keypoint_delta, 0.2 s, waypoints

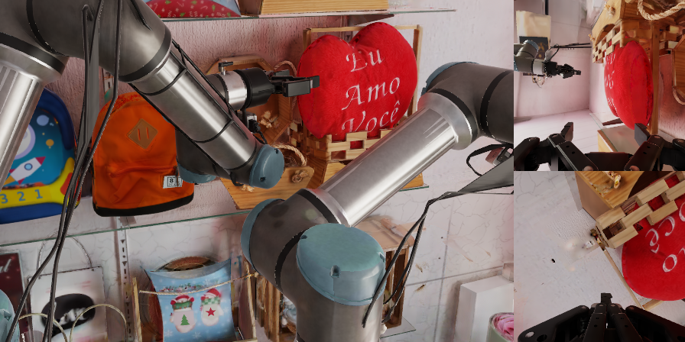R 521 313 1329, -35 -11 93, -77 -53 -35, 0. L 97 204 1157, 79 -4 61, -61 1 79, 88. Camera 526, 0 34 94, 100 0 0

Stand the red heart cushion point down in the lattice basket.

done
